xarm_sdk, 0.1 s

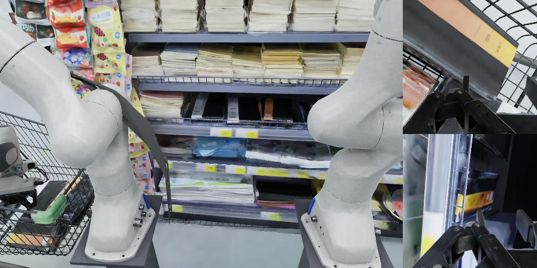R 420 -384 108, 86 15 -50, 49 9 87, 44. L 58 745 -111, -32 4 -95, -44 88 19, 69. Camera -525 -3 700, 80 9 -59, 8 -100 -5
right.set_servo_cartesian([419.9, -384.1, 108.4, 119.7, 0.2, 99.8])
right.set_gripper_position(428)
left.set_servo_cartesian([57.7, 744.9, -110.9, 168.8, -15.5, -150.5])
left.set_gripper_position(672)

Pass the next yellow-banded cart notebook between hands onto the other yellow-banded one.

right.set_servo_cartesian([419.7, -384.3, 108.4, 119.7, 0.2, 99.8])
right.set_gripper_position(431)
left.set_servo_cartesian([56.4, 744.9, -119.9, 168.9, -15.3, -150.4])
